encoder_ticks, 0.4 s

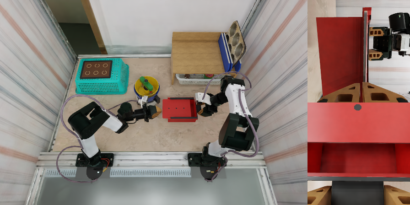R joints -13 86 68 -81 -35 -104, 239 -265 149, 0 57 -82, 100 -3 -1, 44. L joints -43 104 28 75 36 -91, 232 -49 141, 19 -98 -2, 3 -2 100, 0. Camera -168 -28 960, 48 1 -88, 0 -100 -1
1902,3026,2823,1128,1654,861,44,1554,3228,2362,2901,2456,1017,0

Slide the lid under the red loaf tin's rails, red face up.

1902,3026,2823,1128,1654,861,0,1557,3212,2359,2913,2465,1013,0
